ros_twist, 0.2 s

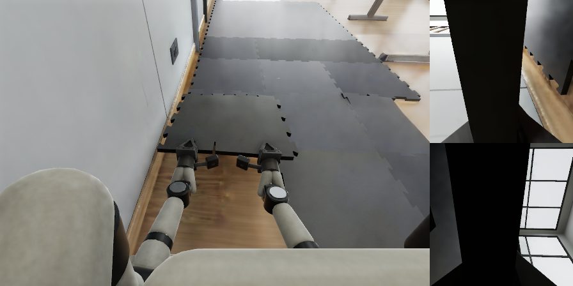R 602 -127 189, 100 -6 -5, 5 0 100, 19. L 617 152 189, 100 -6 -5, -5 1 -100, 18. Base. Camera 64 60 753, 70 0 -71, 0 -100 0

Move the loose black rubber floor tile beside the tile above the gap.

right_twist: {linear: {x: 0.000, y: 0.000, z: 0.000}, angular: {x: 0.00, y: 0.00, z: 0.00}}
right_gripper: {position: 0.000}
left_twist: {linear: {x: 0.000, y: 0.001, z: -0.002}, angular: {x: 0.00, y: 0.00, z: 0.00}}
left_gripper: {position: 0.000}
cmd_vel: {linear: {x: 0.026, y: 0.024}, angular: {z: -0.01}}
